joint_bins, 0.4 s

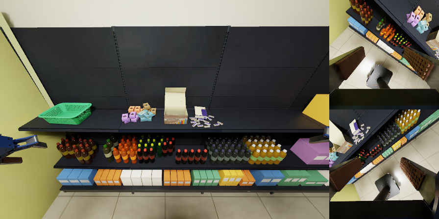R joints 98 -52 -153 -61 -147 -89, 245 -509 373, 55 -1 -83, -52 -78 -34, 75. L joints -60 -70 -151 88 -113 129, 283 488 309, 56 1 -83, 50 -80 33, 75. Torso joints 328. Base. Camera 14 -2 668, 85 0 -53, 0 -100 0

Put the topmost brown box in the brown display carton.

128 128 128 128 128 128 255 128 128 128 128 128 128 255 128 144 126 128
